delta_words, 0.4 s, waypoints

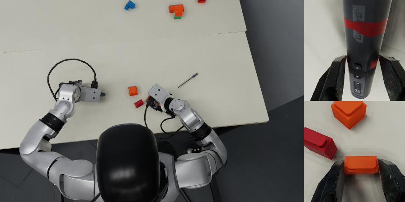R 7 868 258, -63 65 41, 55 0 84, 34. L -271 855 285, -11 92 38, -17 36 -92, 37. Camera 880, 1 96 27, 100 -1 0

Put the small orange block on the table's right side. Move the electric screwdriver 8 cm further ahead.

R up 12 near 2 tipleft 1 close 14 L right 2 up 12 away 2 tipaway 0 close 14
